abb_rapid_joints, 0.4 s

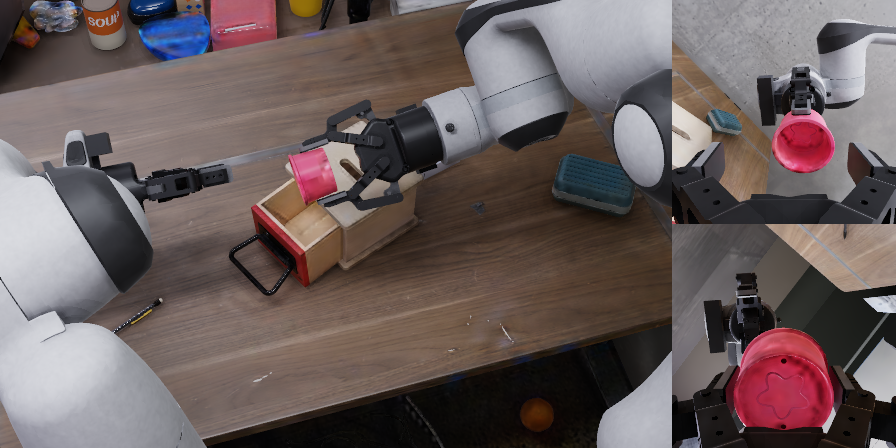R joints 0 11 4 -133 87 99 -47, 483 18 271, -2 99 -15, -78 -11 -61, 59. L joints 36 24 -21 -121 -71 87 51, 517 133 272, -2 -100 -1, -67 1 74, 85. Camera -278 229 1212, 58 -18 -80, -29 -96 0
T_ROB_R: MoveAbsJ [-0.4,11.3,4.1,-132.7,86.6,99.3,-46.9], vmax, fine, tool0;
T_ROB_R: g_MoveTo 59.3;
T_ROB_L: MoveAbsJ [35.8,24.1,-21.4,-121.4,-70.6,86.8,50.8], vmax, fine, tool0;
T_ROB_L: g_MoveTo 84.7;

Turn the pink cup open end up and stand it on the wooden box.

T_ROB_R: MoveAbsJ [-1.9,15.8,4.0,-129.4,89.6,94.4,-50.1], vmax, fine, tool0;
T_ROB_R: g_MoveTo 19.5;
T_ROB_L: MoveAbsJ [34.9,20.2,-22.7,-126.4,-74.7,88.6,49.4], vmax, fine, tool0;
